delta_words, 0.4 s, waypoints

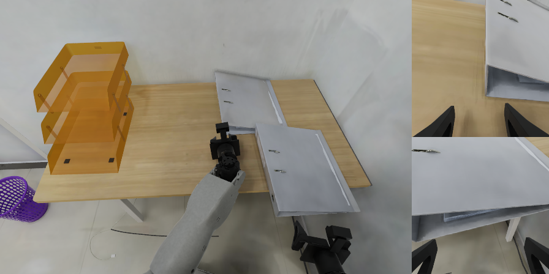R 310 647 135, 12 46 88, 98 7 -17, 87. L 60 648 465, -4 42 91, 99 -13 10, 50. Base. Head 16 55. Camera 694, -1 81 59, 100 1 0

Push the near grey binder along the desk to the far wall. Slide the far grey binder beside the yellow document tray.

R right 2 down 5 away 21 tipnear 1 ccw 1 open 1 L right 5 down 18 away 33 tipaway 0 close 10 B500500499
